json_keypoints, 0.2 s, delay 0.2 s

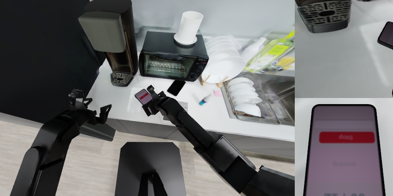R 468 9 26, 52 44 -73, 65 -76 0, 99. L 404 243 133, 80 -26 -53, -31 -95 0, 99. Base. Camera 217 26 510, 50 0 -87, 0 -100 0
{"right": {"points": [406.0, -43.8, 113.7, 429.4, 54.5, 25.8, 507.1, -36.0, 26.1]}, "left": {"points": [307.2, 273.9, 196.5, 385.3, 186.1, 132.3, 422.2, 299.3, 132.8]}, "base": [0.0, 0.0, 0.000]}

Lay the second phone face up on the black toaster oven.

{"right": {"points": [407.6, -43.9, 111.0, 431.1, 54.4, 23.0, 508.7, -36.2, 23.5]}, "left": {"points": [307.1, 273.8, 196.4, 385.4, 186.1, 132.2, 422.1, 299.4, 132.7]}}
